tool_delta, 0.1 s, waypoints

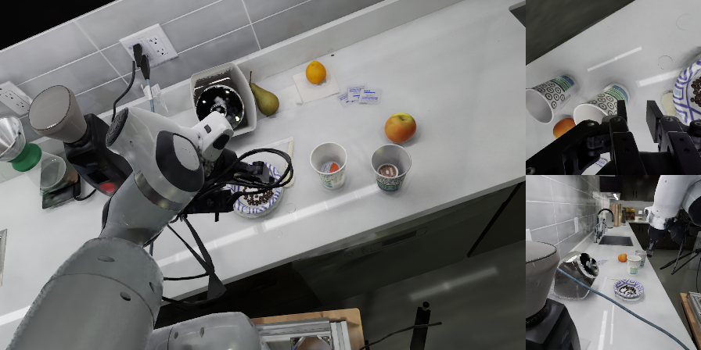R -187 721 379, 46 88 9, -88 43 22, 24. Camera 925, -23 85 47, 97 26 0

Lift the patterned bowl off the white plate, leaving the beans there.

R522559489515486477499
